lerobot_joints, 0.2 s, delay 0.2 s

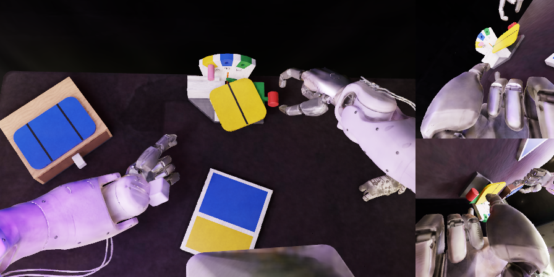R joints 83 -36 -14 56 -71 0 9, 602 -131 98, 3 57 -82, -99 10 4, 49, tips -61 -64 200, -56 -121 199, -28 -77 100, -9 -79 93, 10 -87 83. L joints 92 -42 -43 95 66 -9 17, 500 136 91, 68 -73 -4, -2 3 -100, 22, tips -48 80 195, -47 110 195, -23 75 103, -3 77 97, 16 85 87. Camera 172 64 1050, 33 -1 -95, -2 -100 0
{"right_j1.pos": 82.8, "right_j2.pos": -35.6, "right_j3.pos": -14.3, "right_j4.pos": 55.7, "right_j5.pos": -70.5, "right_j6.pos": 0.3, "right_j7.pos": 9.2, "right_grip.pos": 52, "right_thumb_x.pos": -60.8, "right_thumb_y.pos": -64.2, "right_thumb_z.pos": 199.9, "right_index_x.pos": -55.6, "right_index_y.pos": -121.0, "right_index_z.pos": 199.1, "right_middle_x.pos": -27.6, "right_middle_y.pos": -76.6, "right_middle_z.pos": 99.7, "right_ring_x.pos": -8.8, "right_ring_y.pos": -79.0, "right_ring_z.pos": 93.1, "right_little_x.pos": 9.5, "right_little_y.pos": -86.9, "right_little_z.pos": 82.8, "left_j1.pos": 92.4, "left_j2.pos": -42.3, "left_j3.pos": -43.2, "left_j4.pos": 94.7, "left_j5.pos": 66.3, "left_j6.pos": -9.0, "left_j7.pos": 17.3, "left_grip.pos": 23, "left_thumb_x.pos": -47.8, "left_thumb_y.pos": 80.0, "left_thumb_z.pos": 195.2, "left_index_x.pos": -46.5, "left_index_y.pos": 109.5, "left_index_z.pos": 194.9, "left_middle_x.pos": -22.6, "left_middle_y.pos": 75.2, "left_middle_z.pos": 102.6, "left_ring_x.pos": -2.9, "left_ring_y.pos": 77.1, "left_ring_z.pos": 96.9, "left_little_x.pos": 15.6, "left_little_y.pos": 84.7, "left_little_z.pos": 87.3}

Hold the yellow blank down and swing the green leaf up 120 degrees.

{"right_j1.pos": 84.6, "right_j2.pos": -30.9, "right_j3.pos": -17.1, "right_j4.pos": 49.6, "right_j5.pos": -75.1, "right_j6.pos": 2.0, "right_j7.pos": 10.8, "right_grip.pos": 55, "right_thumb_x.pos": -60.8, "right_thumb_y.pos": -64.3, "right_thumb_z.pos": 199.9, "right_index_x.pos": -55.6, "right_index_y.pos": -121.0, "right_index_z.pos": 199.1, "right_middle_x.pos": -27.6, "right_middle_y.pos": -76.5, "right_middle_z.pos": 99.7, "right_ring_x.pos": -8.8, "right_ring_y.pos": -79.0, "right_ring_z.pos": 93.1, "right_little_x.pos": 9.5, "right_little_y.pos": -86.9, "right_little_z.pos": 82.8, "left_j1.pos": 85.7, "left_j2.pos": -30.4, "left_j3.pos": -36.8, "left_j4.pos": 82.2, "left_j5.pos": 69.8, "left_j6.pos": -11.0, "left_j7.pos": 16.4, "left_grip.pos": 26, "left_thumb_x.pos": -47.3, "left_thumb_y.pos": 80.9, "left_thumb_z.pos": 194.8, "left_index_x.pos": -46.5, "left_index_y.pos": 109.4, "left_index_z.pos": 194.9, "left_middle_x.pos": -22.6, "left_middle_y.pos": 75.2, "left_middle_z.pos": 102.6, "left_ring_x.pos": -2.9, "left_ring_y.pos": 77.1, "left_ring_z.pos": 96.9, "left_little_x.pos": 15.6, "left_little_y.pos": 84.7, "left_little_z.pos": 87.3}
